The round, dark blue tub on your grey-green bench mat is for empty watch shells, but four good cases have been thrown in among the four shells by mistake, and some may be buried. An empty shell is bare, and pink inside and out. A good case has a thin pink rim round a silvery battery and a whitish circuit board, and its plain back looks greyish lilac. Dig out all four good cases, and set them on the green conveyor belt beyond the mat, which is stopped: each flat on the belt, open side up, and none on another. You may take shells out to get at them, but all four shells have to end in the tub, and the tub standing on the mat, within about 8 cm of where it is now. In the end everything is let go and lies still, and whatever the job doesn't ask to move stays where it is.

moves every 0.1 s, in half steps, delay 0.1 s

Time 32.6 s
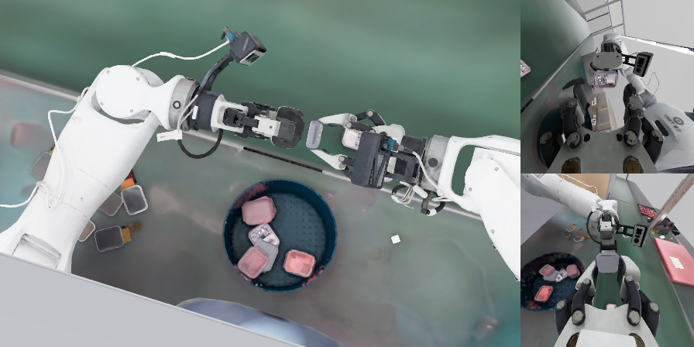C579 R516758314406522527521475595036e601715225 L516758314596486475479405476063e417754262

L529496491e491492513
L520500490
L513498494
L507498496
L505498496501500502467
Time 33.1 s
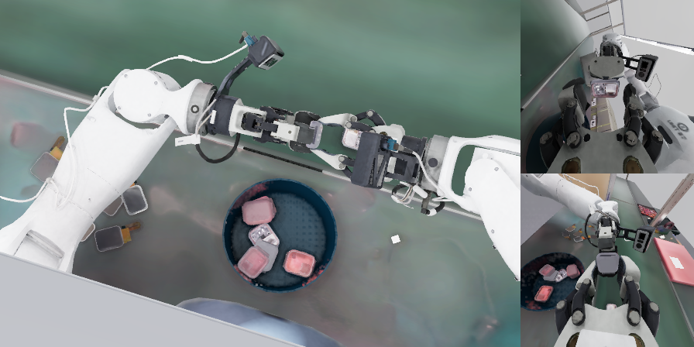C579 R516758314406522527521475595036e601715225 L521757313596485475479405476063e417753263

L503500497501500502467e493496504
L501500498500500500479
L501500498500502500485
L501500498500502500485
L499500498500500500485
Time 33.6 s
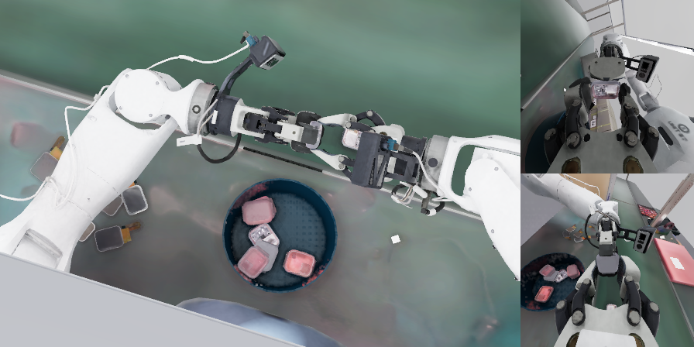C579 R516758314406522526521475595036e601715225 L522757313596486475480405476046e417753264

hold
hold
hold
hold
R500502500500500500517
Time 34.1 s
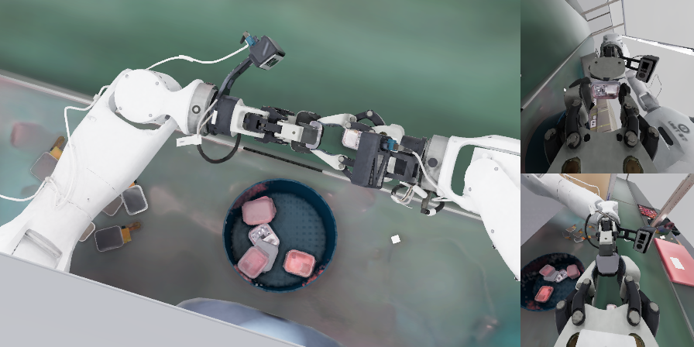C579 R516758314406522526521475595036e601715225 L522757313596486475480405476046e417753264

R500500500500500500517
R500500500500500500513
hold
hold
hold
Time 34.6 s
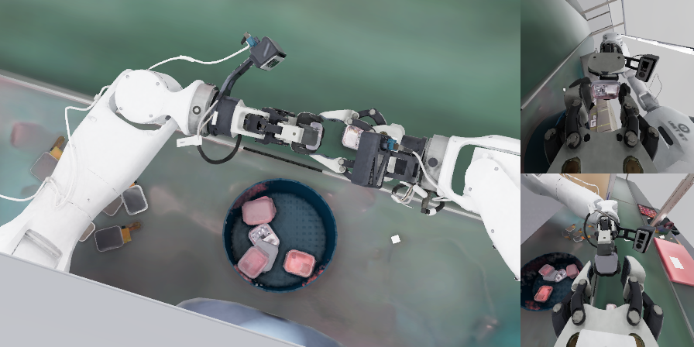C579 R516758314406522527521475594052e602715225 L522757312596486475480405476046e416753264

hold
R519496492 L479504506
R538492487 L460506512
R527504473504496484500 L452522523506500519490
R506516463507492469500 L457536525510500534490
R476526449510486457500 L464536527518500547490
R463534444512482450500 L473542527520502553490e453454539
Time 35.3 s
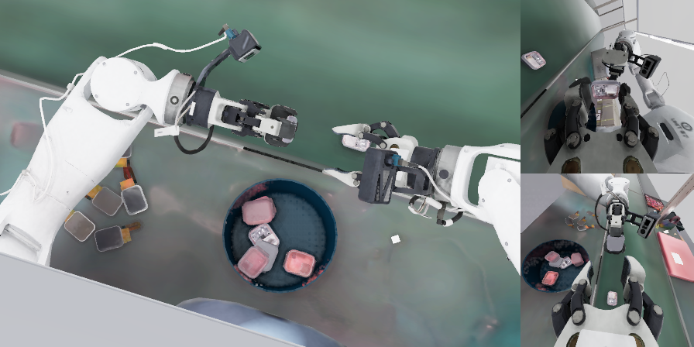C579 R521762308410536524513470594052e604712221 L513763316597504475496404471046e410750266

R453534439512478448500 L473540529520502554490e463448544
R453534441510476449500 L471544528522502558490
R453534441508472450500 L473540527521504556490
R453536439506470450500 L474538526520504554490
R453536441505468453500e466454560 L473540529519504555490
